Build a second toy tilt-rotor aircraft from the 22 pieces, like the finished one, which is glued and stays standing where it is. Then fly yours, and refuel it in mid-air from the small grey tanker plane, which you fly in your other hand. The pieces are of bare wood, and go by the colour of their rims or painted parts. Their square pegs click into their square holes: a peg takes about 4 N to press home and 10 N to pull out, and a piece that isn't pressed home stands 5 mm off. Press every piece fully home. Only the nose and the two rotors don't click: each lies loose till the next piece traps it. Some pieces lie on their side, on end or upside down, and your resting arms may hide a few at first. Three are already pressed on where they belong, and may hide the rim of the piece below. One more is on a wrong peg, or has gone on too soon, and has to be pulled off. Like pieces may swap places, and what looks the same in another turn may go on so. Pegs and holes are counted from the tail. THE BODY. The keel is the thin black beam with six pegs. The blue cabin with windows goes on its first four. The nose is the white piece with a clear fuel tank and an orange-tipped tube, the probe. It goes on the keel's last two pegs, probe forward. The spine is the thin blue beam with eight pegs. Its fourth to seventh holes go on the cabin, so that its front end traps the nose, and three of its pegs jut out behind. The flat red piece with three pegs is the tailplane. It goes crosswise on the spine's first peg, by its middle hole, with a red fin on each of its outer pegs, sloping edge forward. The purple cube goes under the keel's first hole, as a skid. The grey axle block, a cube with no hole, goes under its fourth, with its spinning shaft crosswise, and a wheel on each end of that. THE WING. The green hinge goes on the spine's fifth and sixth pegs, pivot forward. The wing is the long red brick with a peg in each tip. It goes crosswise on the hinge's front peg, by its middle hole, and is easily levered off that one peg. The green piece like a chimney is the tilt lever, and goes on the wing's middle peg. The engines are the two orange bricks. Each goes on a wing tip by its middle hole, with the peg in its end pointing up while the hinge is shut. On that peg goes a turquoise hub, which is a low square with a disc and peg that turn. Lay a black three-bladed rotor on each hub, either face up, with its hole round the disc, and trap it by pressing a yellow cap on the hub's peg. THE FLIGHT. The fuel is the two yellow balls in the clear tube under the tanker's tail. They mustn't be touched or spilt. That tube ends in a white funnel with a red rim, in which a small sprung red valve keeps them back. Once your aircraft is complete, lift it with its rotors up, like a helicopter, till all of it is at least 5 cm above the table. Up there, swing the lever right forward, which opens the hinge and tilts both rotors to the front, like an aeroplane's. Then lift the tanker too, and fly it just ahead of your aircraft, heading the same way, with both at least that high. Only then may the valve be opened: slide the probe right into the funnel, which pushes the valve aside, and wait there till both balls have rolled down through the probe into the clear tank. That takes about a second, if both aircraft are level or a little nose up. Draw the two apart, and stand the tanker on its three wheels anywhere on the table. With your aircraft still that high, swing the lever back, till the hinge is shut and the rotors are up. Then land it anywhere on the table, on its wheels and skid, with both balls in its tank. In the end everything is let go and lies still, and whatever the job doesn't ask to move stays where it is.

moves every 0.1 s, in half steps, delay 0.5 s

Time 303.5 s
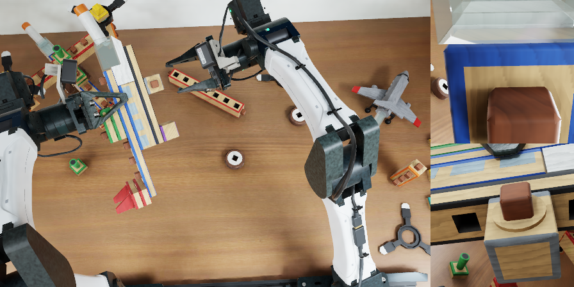C569 R478652346407511465464461585047 L455649336589513543535419453032

R516502520507508497500
R515504514501506496500
R511502505499504494500
R504500501
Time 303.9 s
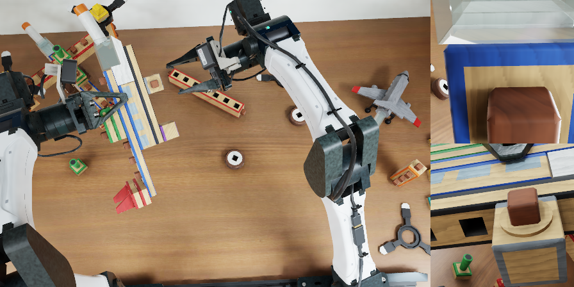C569 R478651345407511464463460584047 L455649336589513543535419452032

R499496504508502500500
R499496504
hold
R501498494
